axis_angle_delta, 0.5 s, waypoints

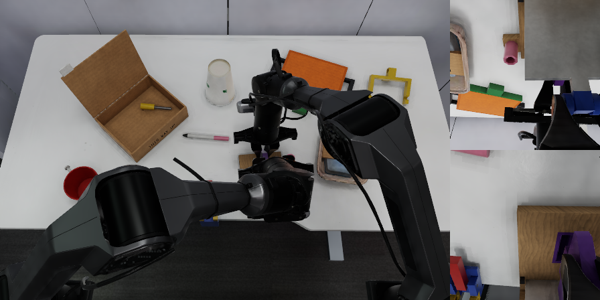R 334 -81 60, -27 1 -96, 9 -100 -3, 12. L 270 -87 151, 50 5 -86, -9 100 0, 28. Camera 10 -2 857, 39 2 -92, 1 -100 -1

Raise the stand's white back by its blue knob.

right position: 0.3 0.2 -2.1; rotation: 0.47 -0.70 -0.54 0.8; gripper: 0.0
left position: 0.0 0.0 0.0; rotation: -0.52 0.66 -0.54 0.2; gripper: 2.3
